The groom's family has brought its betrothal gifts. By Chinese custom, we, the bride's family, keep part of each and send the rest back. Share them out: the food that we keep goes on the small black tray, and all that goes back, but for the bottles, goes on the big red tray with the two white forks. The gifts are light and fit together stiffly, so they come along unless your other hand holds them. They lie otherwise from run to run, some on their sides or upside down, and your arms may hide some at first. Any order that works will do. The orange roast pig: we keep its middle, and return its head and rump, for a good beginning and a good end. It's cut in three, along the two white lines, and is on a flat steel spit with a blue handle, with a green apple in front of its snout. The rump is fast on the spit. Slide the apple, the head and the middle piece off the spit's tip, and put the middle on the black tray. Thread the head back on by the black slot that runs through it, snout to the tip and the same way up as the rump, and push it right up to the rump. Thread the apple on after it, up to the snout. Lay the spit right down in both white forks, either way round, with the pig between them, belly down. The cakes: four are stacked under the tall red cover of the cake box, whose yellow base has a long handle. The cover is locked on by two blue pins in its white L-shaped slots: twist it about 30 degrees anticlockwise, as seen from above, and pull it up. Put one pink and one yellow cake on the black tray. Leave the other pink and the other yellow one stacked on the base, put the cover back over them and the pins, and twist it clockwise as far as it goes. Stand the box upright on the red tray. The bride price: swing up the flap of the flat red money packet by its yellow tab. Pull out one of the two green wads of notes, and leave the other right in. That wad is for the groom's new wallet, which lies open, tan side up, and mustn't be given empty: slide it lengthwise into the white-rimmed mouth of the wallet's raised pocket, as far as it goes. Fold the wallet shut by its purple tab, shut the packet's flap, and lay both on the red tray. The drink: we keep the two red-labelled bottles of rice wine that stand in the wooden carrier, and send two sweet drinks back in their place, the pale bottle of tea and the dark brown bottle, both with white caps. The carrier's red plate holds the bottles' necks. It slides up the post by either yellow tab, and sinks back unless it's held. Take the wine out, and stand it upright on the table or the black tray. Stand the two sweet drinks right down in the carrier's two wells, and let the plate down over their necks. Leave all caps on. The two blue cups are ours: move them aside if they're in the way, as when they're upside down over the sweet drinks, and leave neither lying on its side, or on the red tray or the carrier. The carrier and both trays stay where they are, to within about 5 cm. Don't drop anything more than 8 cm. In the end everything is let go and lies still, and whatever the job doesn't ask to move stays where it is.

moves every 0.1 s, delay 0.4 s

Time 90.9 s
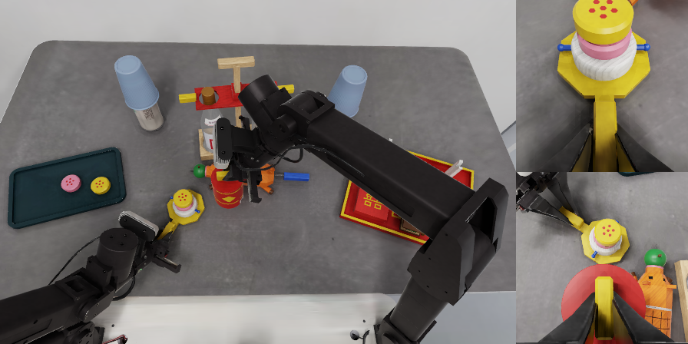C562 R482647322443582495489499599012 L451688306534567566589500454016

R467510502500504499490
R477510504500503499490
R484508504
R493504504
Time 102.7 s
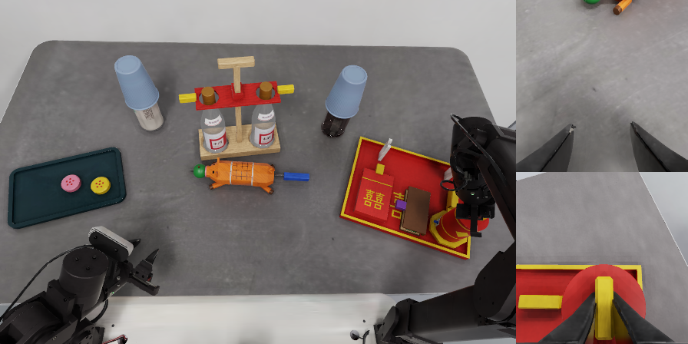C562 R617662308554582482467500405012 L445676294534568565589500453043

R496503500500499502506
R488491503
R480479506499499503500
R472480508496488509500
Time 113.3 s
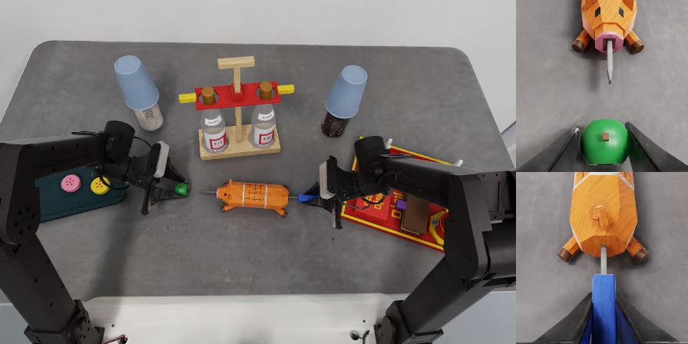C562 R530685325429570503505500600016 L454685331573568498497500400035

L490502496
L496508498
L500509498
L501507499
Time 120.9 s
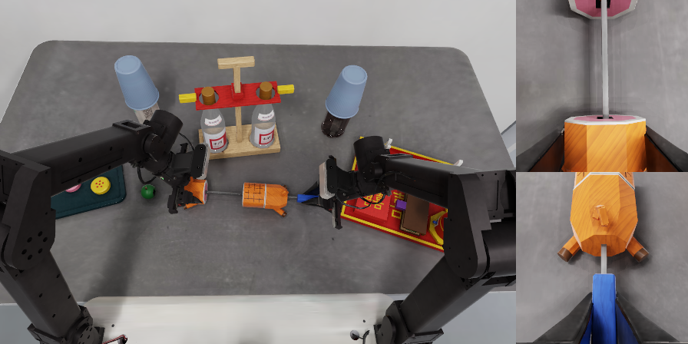C562 R530685325429570503504500600016 L465684330543590498495500400054

L478496439497501503490
L482495447
L488494465
L493495476
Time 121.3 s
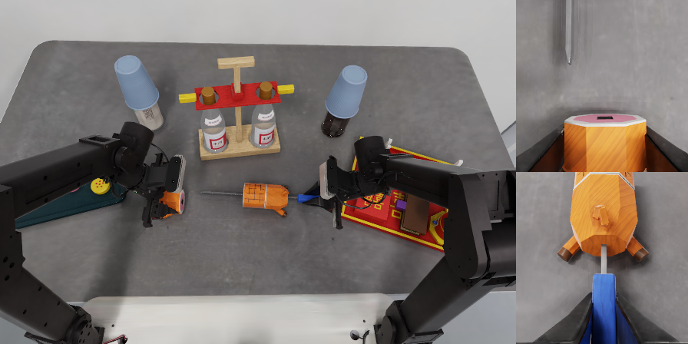C562 R530685325429570503504500600016 L453684316538592500496502400054

L497501487
L499507494
L500508498
L500506501
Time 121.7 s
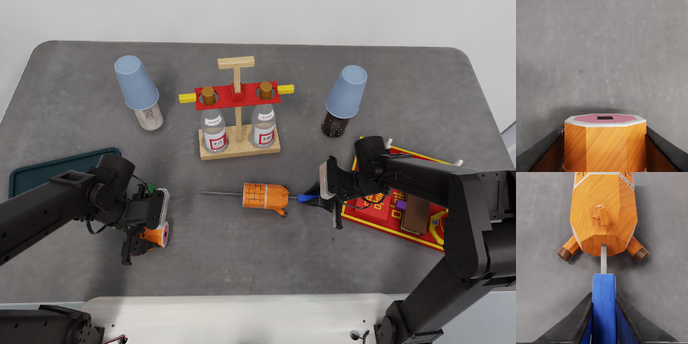C562 R530685325429570503504500600016 L448683301537593499496500400054

L500506501
L500505501
L500505501
L500505501
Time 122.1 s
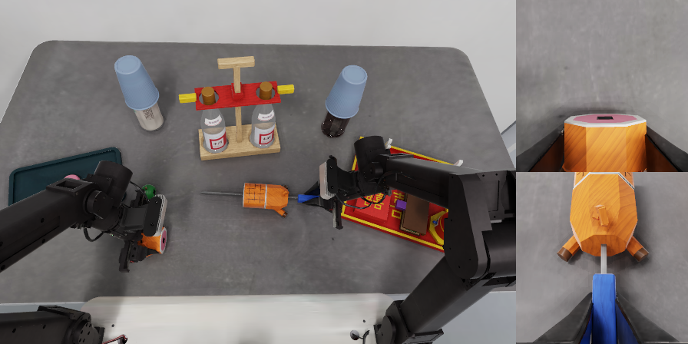C562 R530685325429570503504500600016 L447684299538593498497499400054

L500505501
L500505501
L500505501
L500505501
L500505501
L500505501
L500505501
L500505501
L500505501
L500503501
L500500501500500500490
L500500501500500500523
L500500500500500500523
L500500500501500500519
L499498498
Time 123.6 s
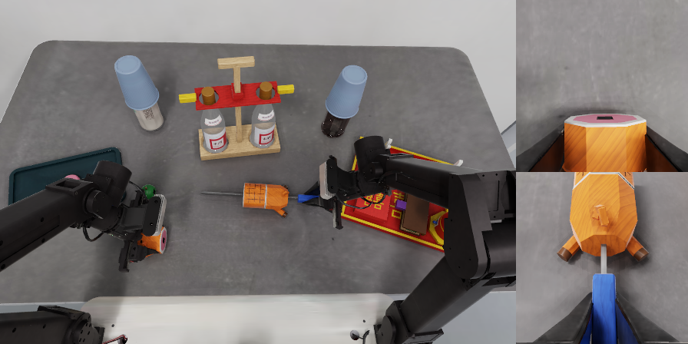C562 R530685325429571503504500600016 L447684299538592497497498400054

L493483498
L487469499
L501459500499501498500
L517458498498502496500
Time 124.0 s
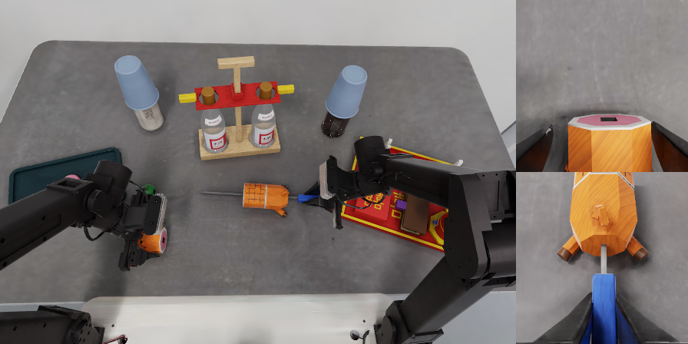C562 R530685325429571503504500600016 L447685300538592498497499400075

L543466505498501493500
L559476514498500491500
L566490525498499490500
L566499532500498490500
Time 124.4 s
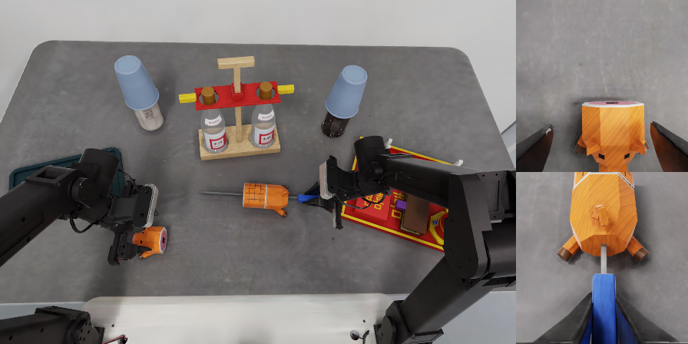C562 R530685325429571503504500600016 L447672302539592499496501400075

L564508536500498490500
L563511538500499489500
L554513536500499491500
L548513532501499492500
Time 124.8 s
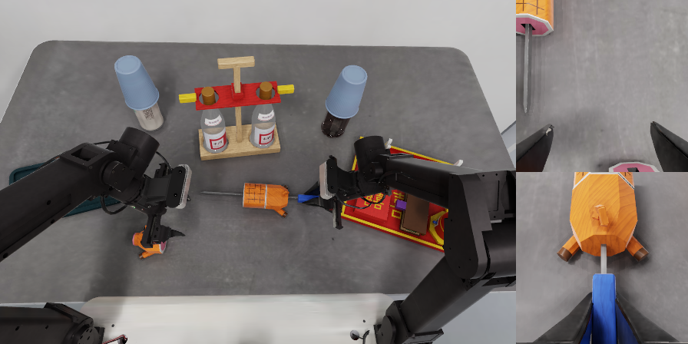C562 R530685325429571503504500600016 L469668310547588497494500400075

L534509523500499495500
L523506515500500497500
L512501507
L506499502
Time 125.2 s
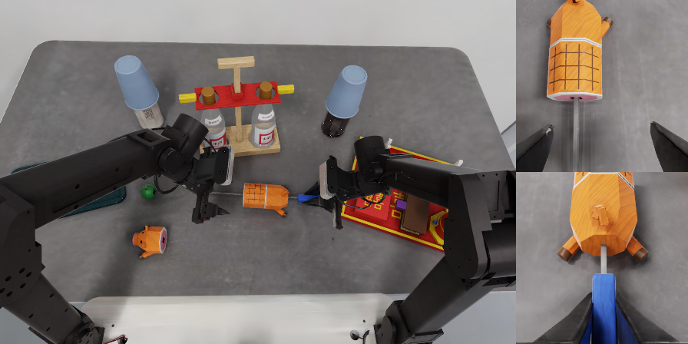C562 R530685325429571503504500600016 L490674324555583498495501400075

L503498500
L502498499
L502498499
L502498500
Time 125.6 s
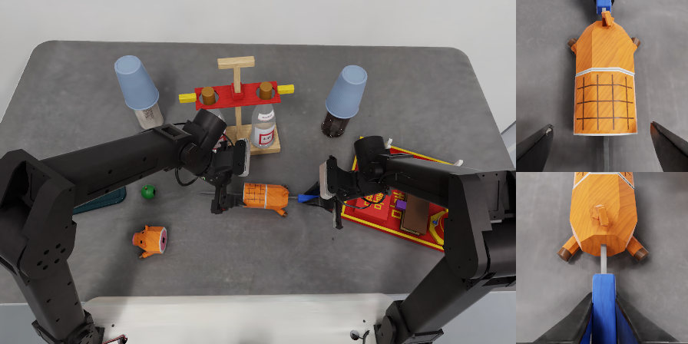C562 R530685325429571503504500600016 L495677328556583498495501400075

L501498500
hold
hold
hold
L506508499
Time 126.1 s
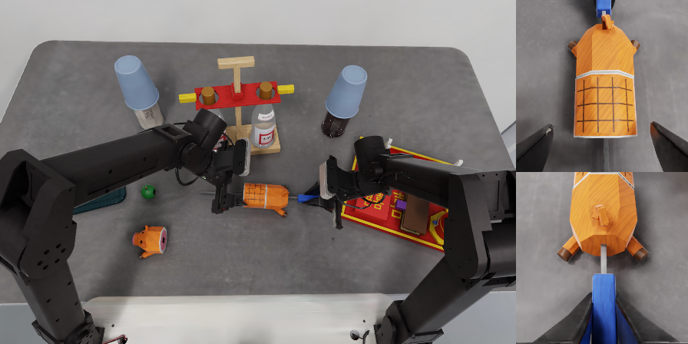C562 R530685325429571503504500600016 L495676328557582498495501400075

L511516499
L515522499
L514523500
L509517501
L504512502
L500506503501498501460
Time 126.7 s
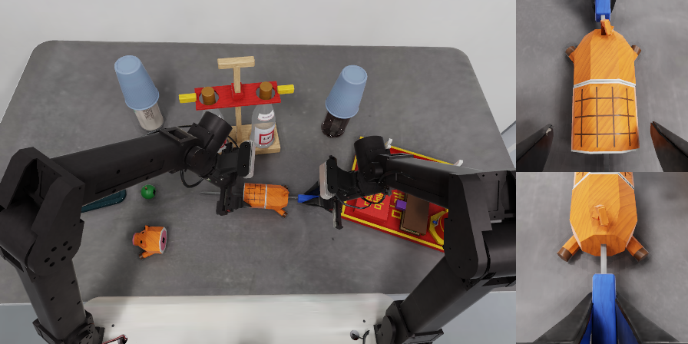C562 R530685325429571503504500600016 L499680327558581497494500400075

L499504502501498501460
L498503501501499502460
L498503501501499502460
L498503501501499502460
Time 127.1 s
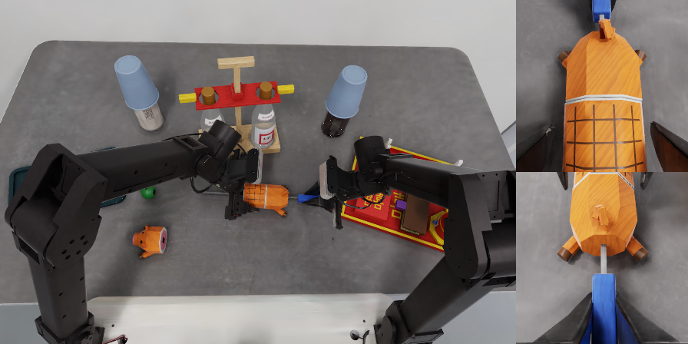C562 R530685325429571503504500600016 L502684327558581497495500400062

L498503501501499502460
L493503501
L488503502
L474503502
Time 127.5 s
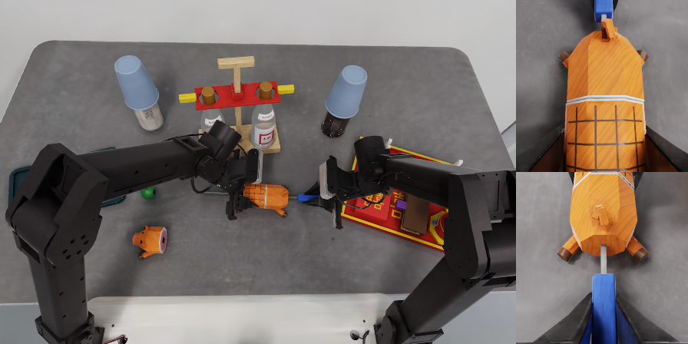C562 R530685325429571503504500600016 L502684327559581497495500400054

L462504503
L454504504
L453504503
L451504503500500503490
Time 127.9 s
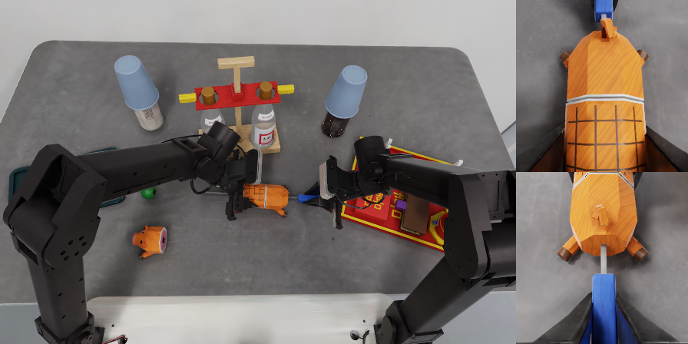C562 R530685325429571503504500600016 L500684327559580499495502400054

L451505503500501503490
L451505502500501504490
L451505502500500504490
L450505502500500504490
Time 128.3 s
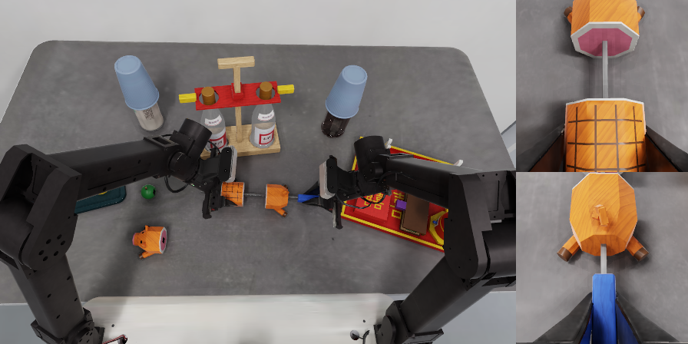C562 R530685326429571503505500600016 L485684328560580498496501400054

L450505502500500504490
L454505502501500505490
L459505501501501505490
L461495488500500504490
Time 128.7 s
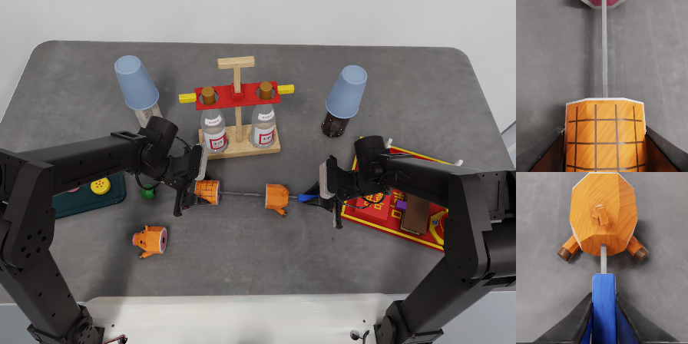C562 R530685326429571503505500600016 L470684329561579498496501400054

L459485477499498504490
L450480474498496503490
L447477478499496499490
L440482481499496499490
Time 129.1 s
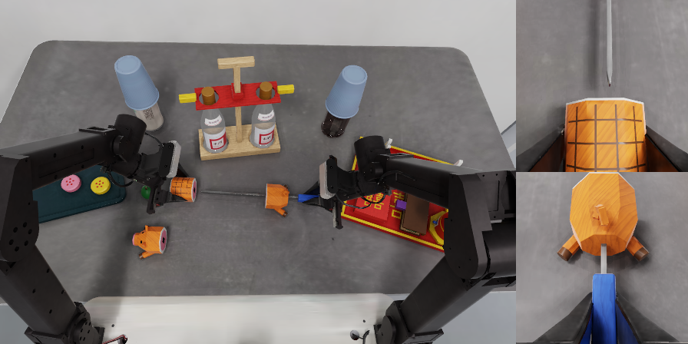C562 R530685326429571503505500600016 L456684329559581500497502400054

L440485483499497498490
L439488487499497498490
L439489490500497498490
L439492492500497498490
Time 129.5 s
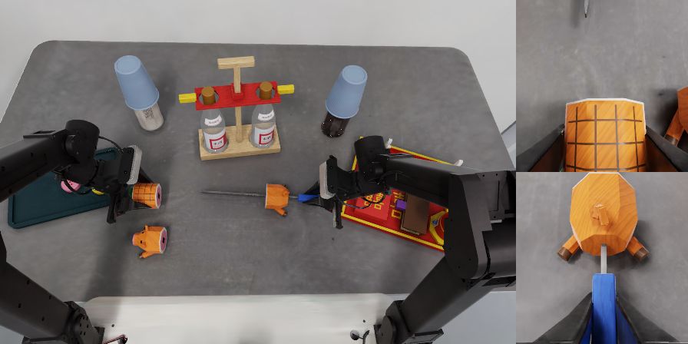C562 R530685326429571503505500600016 L434678322556583503505501400054

L440493493500497498490
L440495496499497498490
L440496497499497498490
L442499500499496498490
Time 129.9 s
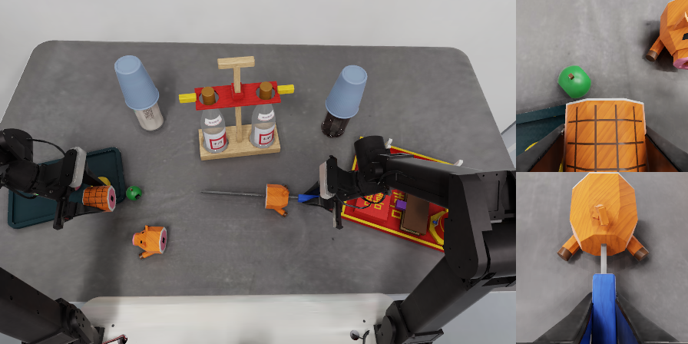C562 R530685326429571503505500600016 L409675319555583508512501401054

L443502503499496497490
L453507508499497497490
L462510510499499497490
L480508510499500497490
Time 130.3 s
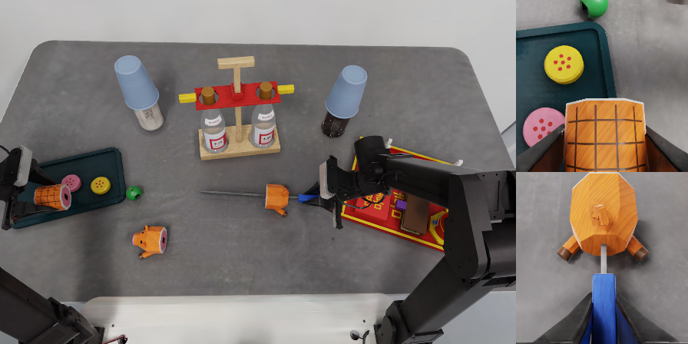C562 R530685326429571503505500600016 L384675320553584511519501402054

L492507508499500496490
L501506503499500496490
L504508500500500497490
L504507499
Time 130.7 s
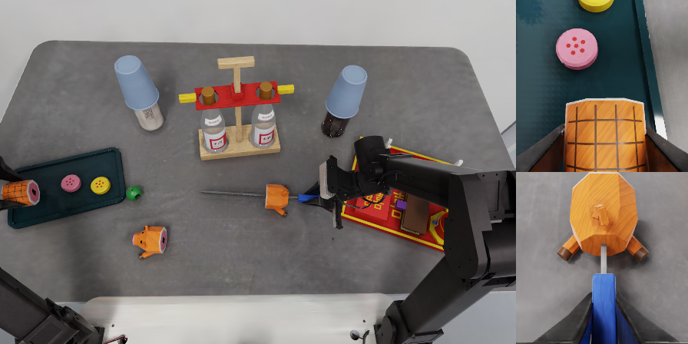C562 R530685326429571503505500600016 L367680325553584513521502402054

L503506499
L503504499
L503504499
L503504499
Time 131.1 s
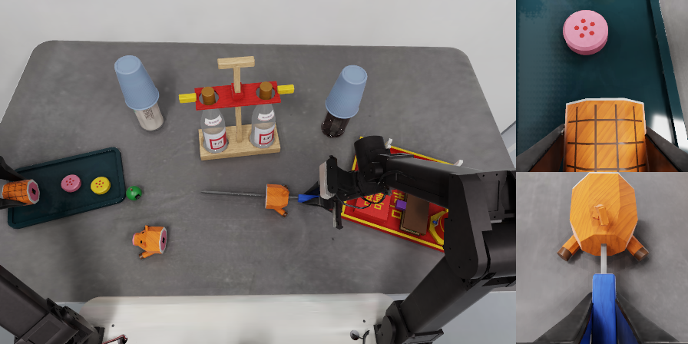C562 R530685326429571503505500600016 L366683326554583513522501402054

L503504499
L503504499
L503504499
L503504499
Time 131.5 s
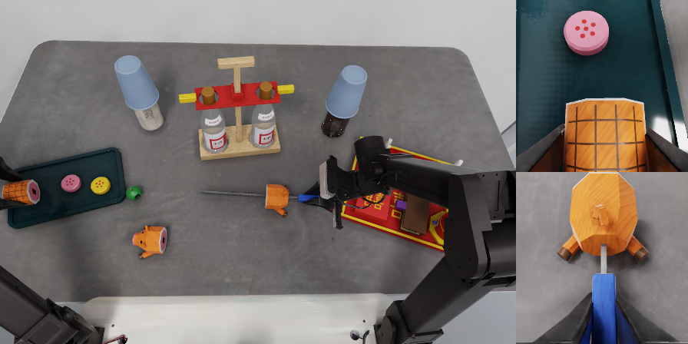C562 R530685326429571503505500600016 L367683326554583513522501403054

L503504499
L503504499
L503504499
L503504499
L502504499
L502504499
L501502500
L500501500500500500490
L500501500500500500523
L500501500500500500523
L501500500500500500519
L503498498
L494484495
L486471493
L498462488499501496500
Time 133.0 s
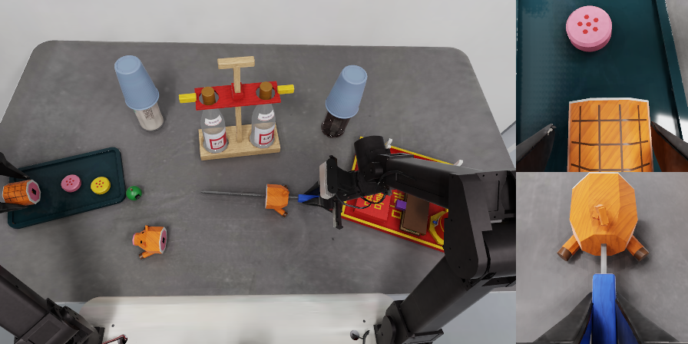C562 R530685326429571503505500600016 L366684327552584514522503402075

L516462483498503494500
L544468480499506493500
L561475478500507492500
L570484479500508491500
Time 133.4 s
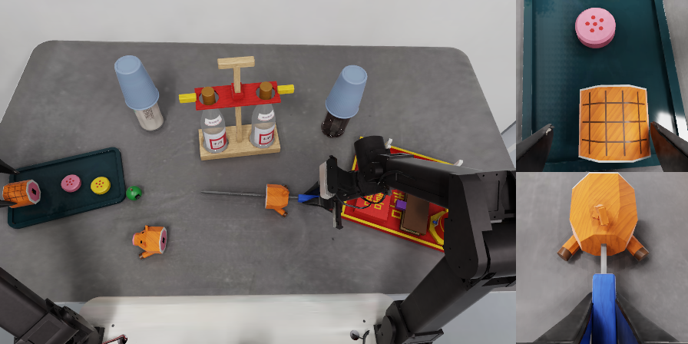C562 R530685326429571503505500600016 L362676325552584515523503403075

L569490481502507492500
L568494481502506492500
L568496481502505492500
L568500481502505492500
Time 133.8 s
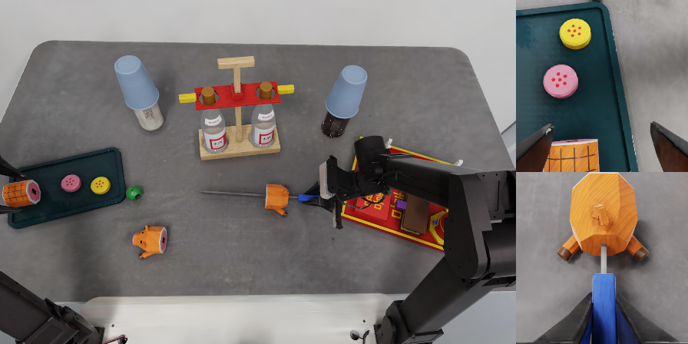C562 R530685326429571503505500600016 L382667317560580507514498401075

L568502481502505492500
L567506482501505492500
L566509483501504492500
L556515486501502494500
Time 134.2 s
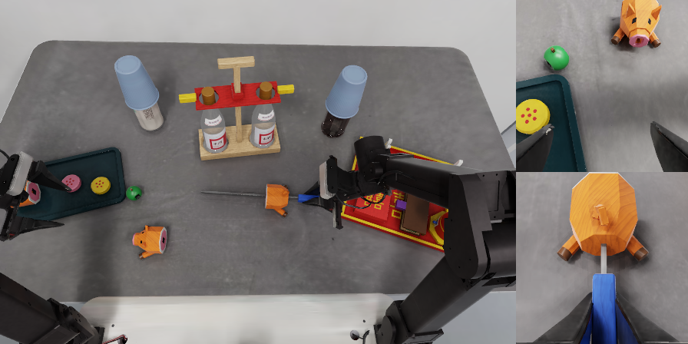C562 R530685326429571503505500600016 L408667309567574502504499400075

L547519489501500495500
L529518496501499497500
L516515500501498498500
L506507503502498498500
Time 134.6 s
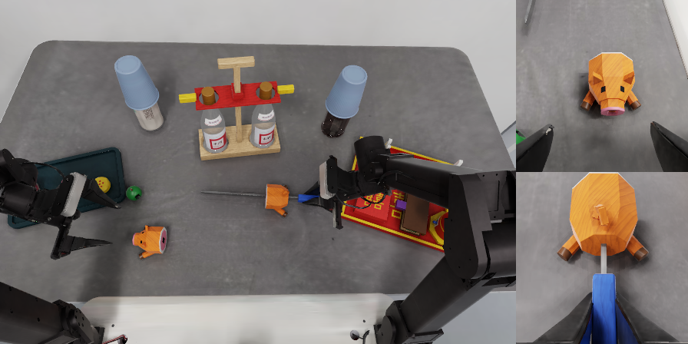C562 R530685326429571503505500600016 L432671301572569496495499400075

L504501501
L503496501
L503496500
L503496500
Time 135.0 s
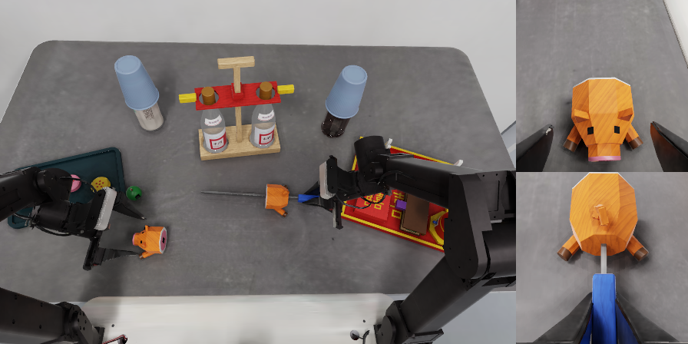C562 R530685326429571503505500600016 L439678299572569496495500400075

L503496500
L502497500
L501498499
hold
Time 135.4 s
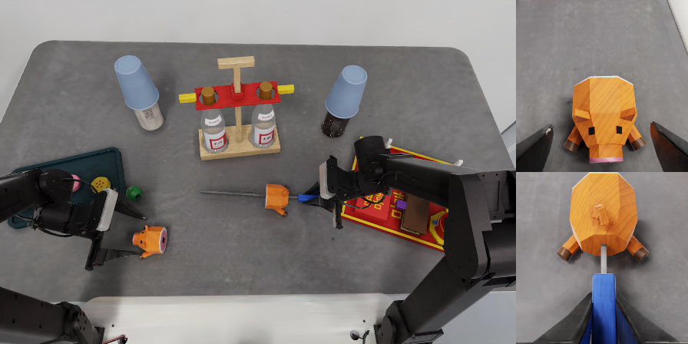C562 R530685326429571503505500600016 L439678300573568497496500400075

hold
hold
hold
L507506500
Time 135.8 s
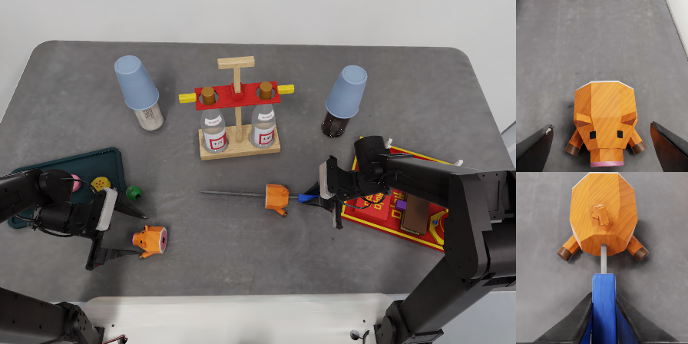C562 R530685326429571503505500600016 L440678300574567497496500400075

L514513500500499500500
L518517501
L519518503
L514513504
L508508504501498500500
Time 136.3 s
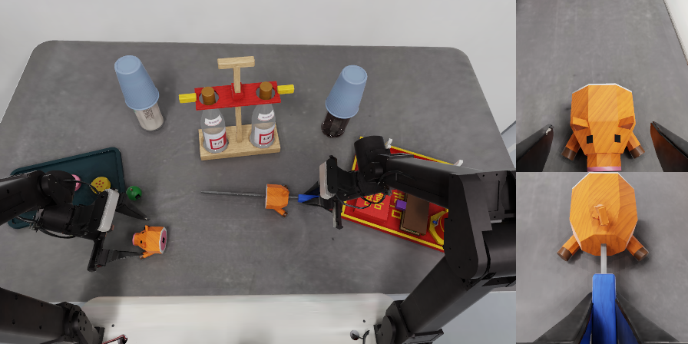C562 R530685326429571503505500600016 L443680299574567496496499400075

L503504504501498500460
L501502503500499500460
L500501503501500500460
L500501501500500500460
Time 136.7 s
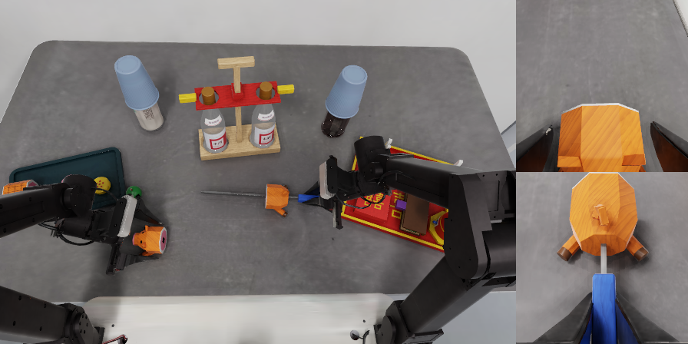C562 R530685326429571503505500600016 L448684299574567498497500400075

L500501501500500500460
L500500502500500500460
L503493507
L506487513
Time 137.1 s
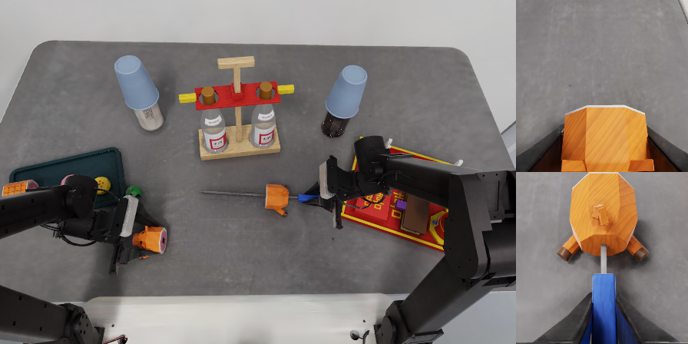C562 R530685326429571503505500600016 L448685299574567498498500400054

L515484527501501500490
L521485538
L525493546
L525500547499500499490
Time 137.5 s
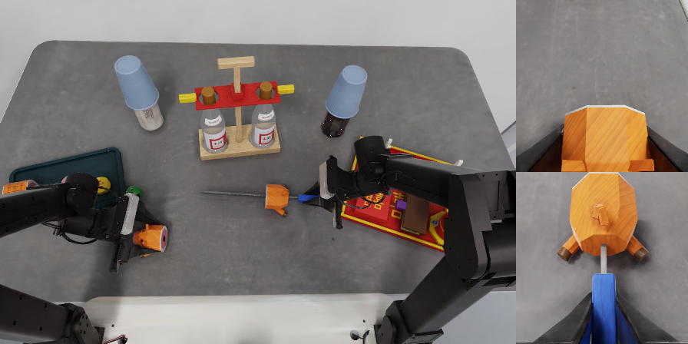C562 R530685326429571503505500600016 L449683302574567498497500400054

L522508542
L520511538
L514510527
L509508519
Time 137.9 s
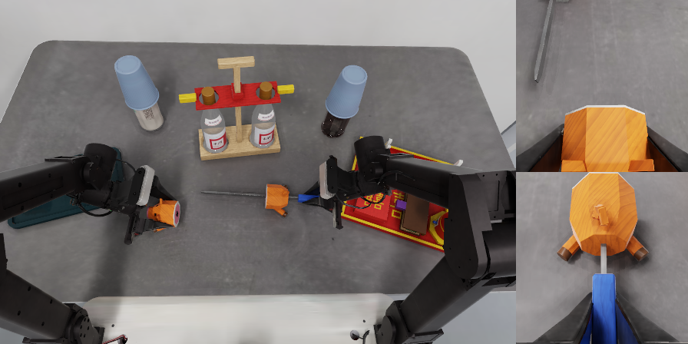C562 R530685326429571503505500600016 L457680317574567497495500400054

L504504509
L502501504
L501500502
L501500502
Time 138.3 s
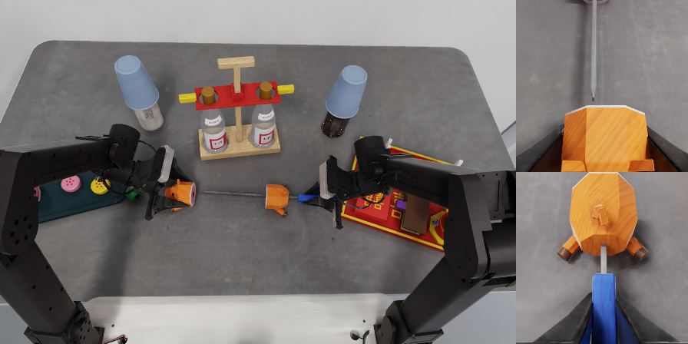C562 R530685326429571503505500600016 L462684328574567496496499400054

L501500502
L501500502
hold
hold
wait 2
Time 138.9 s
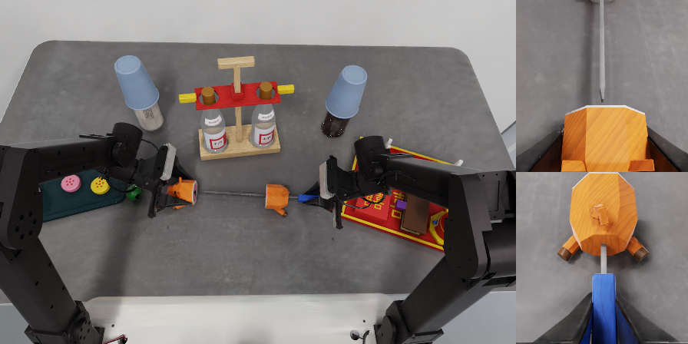C562 R530685326429571503505500600016 L463685329574567497496500400054

hold
L504500500
L508500500501500501490
L507500501
L502500500
L503500500
L508500499
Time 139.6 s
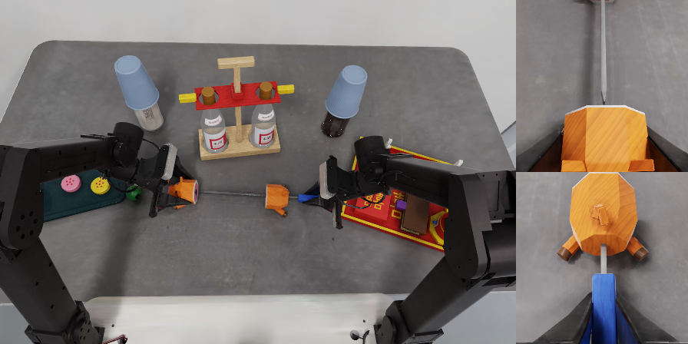C562 R530685326429571503505500600016 L464685329574567497495500400054

L512500499
L512500499
L515500499
L518500499
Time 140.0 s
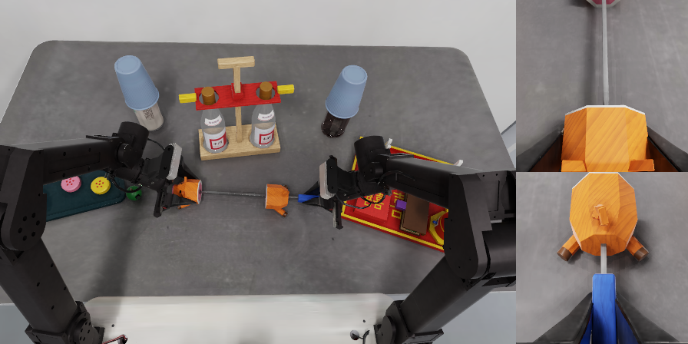C562 R530685326429571503505500600016 L467685329574567497495500400054

L525500498
L529500498
L532499498
L533500498
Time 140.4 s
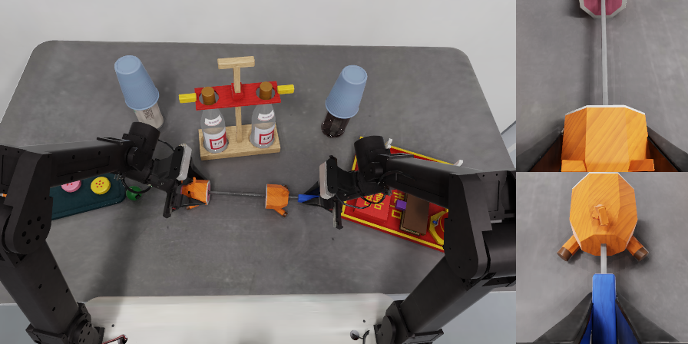C562 R530685326429571503505500600016 L473685329574567496495500400054

L533500498
L534499499
L534499499
L534499499
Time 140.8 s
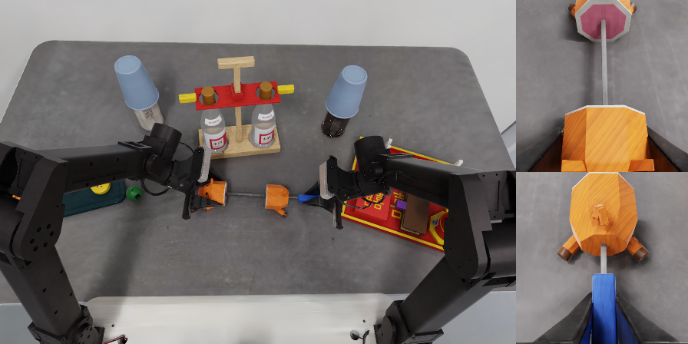C562 R530685325429571503505500600016 L484685328573568497495500400054

L532499499501499498490
L530499499
L524499500
L519499500
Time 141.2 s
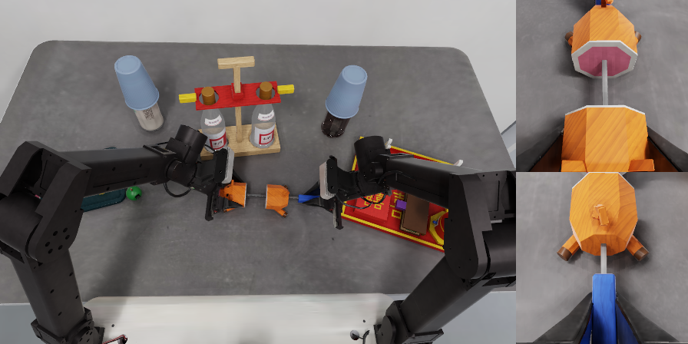C562 R530685325430571503505500600016 L496685327573568497495500400054

L515499500
L514499500
L513499501
L511499500
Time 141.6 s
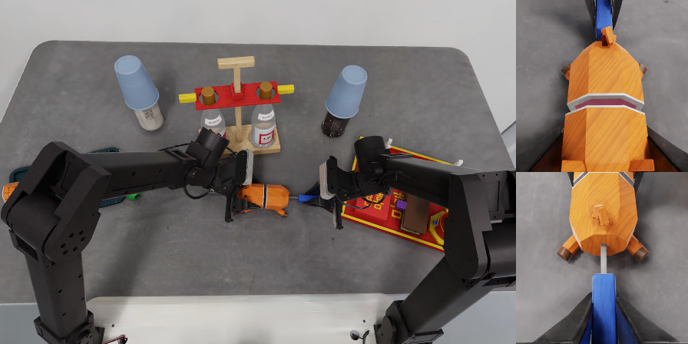C562 R530685325430571503504500600016 L505685327574568497496500400054

R498500500 L504499500
R498500500 L499499500
R498500500
R498500500
